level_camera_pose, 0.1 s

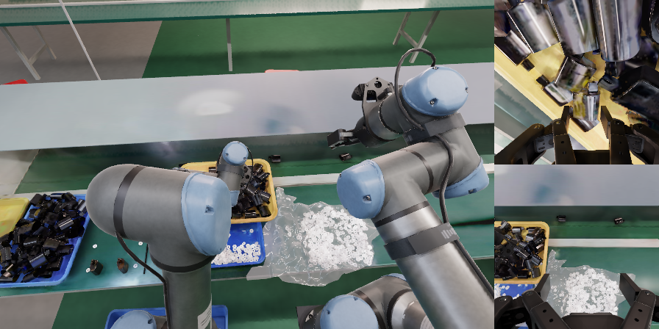R 265 495 478, -5 87 49, 100 1 9, 87. L -111 846 659, -24 87 43, -53 26 -81, 43. Camera 908, 0 77 64, 100 1 0
R566624370495587549600501509087 L472711415476587543447526419043

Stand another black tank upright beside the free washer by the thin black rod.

R566624370495587549600501509088 L472712414476587543447526419043
